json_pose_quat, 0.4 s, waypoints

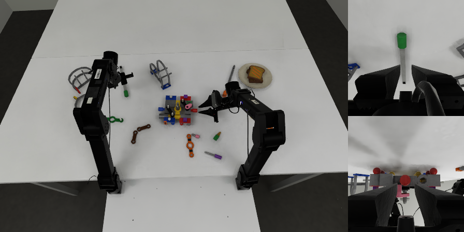R 343 -123 46, 6 87 -49, -100 7 0, 29. L 488 290 90, 37 3 -93, -23 97 -6, 21. Camera -170 9 908, 49 0 -87, -3 -100 -2
{"right": {"position": [0.343, -0.123, 0.046], "rotation": [0.372, -0.588, 0.630, 0.344], "gripper": 0.029}, "left": {"position": [0.488, 0.290, 0.090], "rotation": [0.191, -0.121, 0.974, -0.007], "gripper": 0.021}}

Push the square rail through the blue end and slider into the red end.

{"right": {"rotation": [0.371, -0.588, 0.631, 0.343], "gripper": 0.030}, "left": {"position": [0.515, 0.280, 0.047], "rotation": [0.167, -0.131, 0.977, 0.019], "gripper": 0.026}}
